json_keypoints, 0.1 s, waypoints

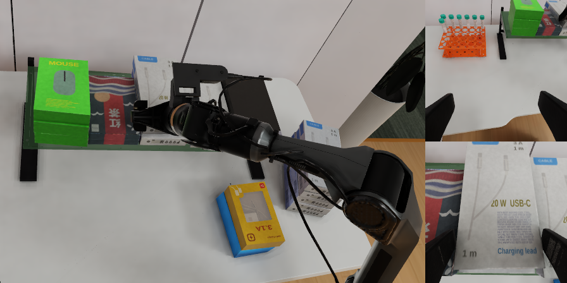R 413 -54 198, 68 -4 -74, -5 -100 0, 99. L 101 293 267, 84 -13 -53, -12 -99 6, 100. Camera -110 200 859, 52 -38 -76, -25 -92 29
{"right": {"points": [332.0, -49.6, 286.3, 416.1, 5.3, 197.7, 410.0, -113.4, 198.1]}, "left": {"points": [1.0, 309.2, 330.6, 94.5, 234.1, 270.6, 108.4, 352.9, 263.3]}}

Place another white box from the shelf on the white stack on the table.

{"right": {"points": [333.5, -50.5, 280.8, 417.1, 5.0, 191.8, 411.5, -114.7, 192.6]}, "left": {"points": [1.0, 309.1, 330.7, 94.5, 233.9, 270.7, 108.5, 352.6, 263.3]}}
